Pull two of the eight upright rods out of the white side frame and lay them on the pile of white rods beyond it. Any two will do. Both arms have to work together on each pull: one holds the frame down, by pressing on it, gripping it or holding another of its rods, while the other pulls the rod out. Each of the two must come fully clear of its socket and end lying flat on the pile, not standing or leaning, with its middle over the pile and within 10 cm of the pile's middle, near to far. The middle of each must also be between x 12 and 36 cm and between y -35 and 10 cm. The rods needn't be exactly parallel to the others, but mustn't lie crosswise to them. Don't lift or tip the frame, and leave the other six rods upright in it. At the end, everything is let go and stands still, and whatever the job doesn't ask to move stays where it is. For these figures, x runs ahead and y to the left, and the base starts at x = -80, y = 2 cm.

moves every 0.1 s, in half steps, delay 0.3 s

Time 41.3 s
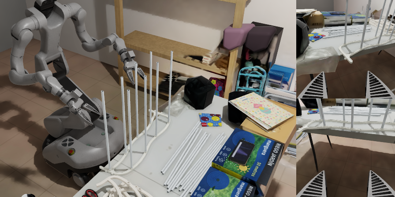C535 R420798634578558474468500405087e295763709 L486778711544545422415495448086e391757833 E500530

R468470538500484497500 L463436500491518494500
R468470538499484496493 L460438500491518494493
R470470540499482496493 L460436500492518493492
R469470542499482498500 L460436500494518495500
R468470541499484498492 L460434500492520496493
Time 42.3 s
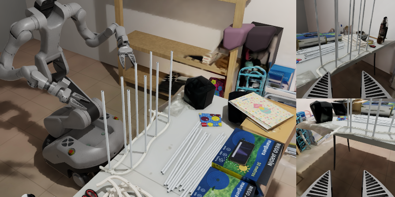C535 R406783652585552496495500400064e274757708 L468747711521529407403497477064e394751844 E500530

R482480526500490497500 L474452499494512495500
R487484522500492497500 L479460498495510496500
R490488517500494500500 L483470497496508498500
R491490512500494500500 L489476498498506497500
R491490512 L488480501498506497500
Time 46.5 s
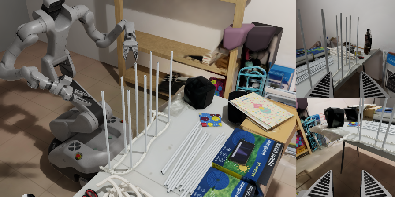C535 R414776649586550507508500400058e281752697 L473730700506521402400500494057e413748834 E500530

B523497500
B523497500
B523497500
B523497500
B523497500
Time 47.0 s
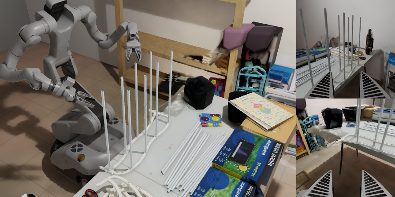C535 R419776645586550507508500400058e286752693 L478730696506521402400500494057e418748830 E500530

B523497500
B523497500
B523497500
B523497500
B523498500
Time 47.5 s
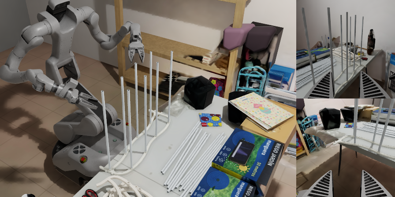C535 R424776641586550507508500400058e291752689 L483730691506521402400500494057e424748825 E500530

B523498500
B523498500
B523497500
B523497500
B523497500
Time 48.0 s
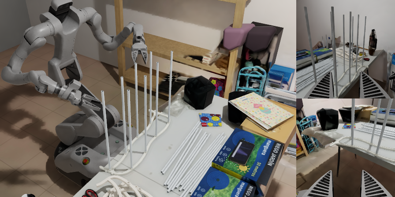C535 R429776637586550507508500400058e296752685 L488730688506521402400500494057e428748822 E500530

B523497500
B523497500
B522497500
B522497500
B522497500
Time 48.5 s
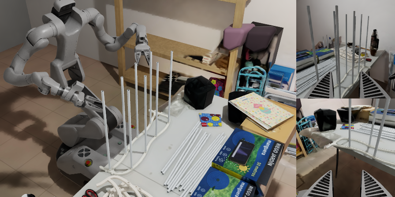C535 R434776633586550507508500400058e301752681 L493730684506521402400500494057e433748818 E500530

B523497500
B523497500
B523497500
B523497500
B523497500
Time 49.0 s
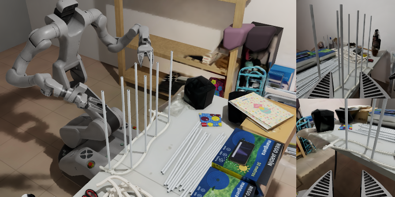C535 R439776630586550507508500400058e306752678 L498730680506521402400500494057e438748814 E500530

B523497500
B523497500
B523498500
B523498500
B523498500
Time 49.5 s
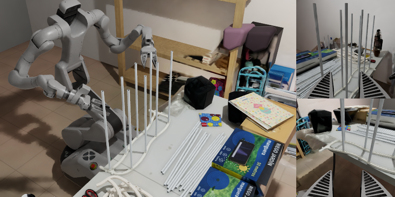C535 R444776625586550507508500400058e311752673 L503730675506521402400500494057e444748810 E500530

B523497500
B523497500
B523497500
B523497500
B523497500
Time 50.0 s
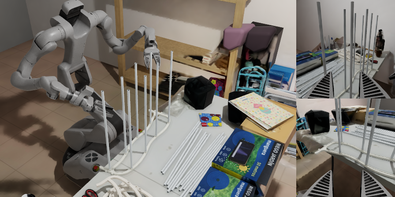C535 R449776622586550507508500400058e316752670 L508730672506521402400500494057e448748806 E500530

B523497500
B523497500
B523497500
B522497500
B522497500
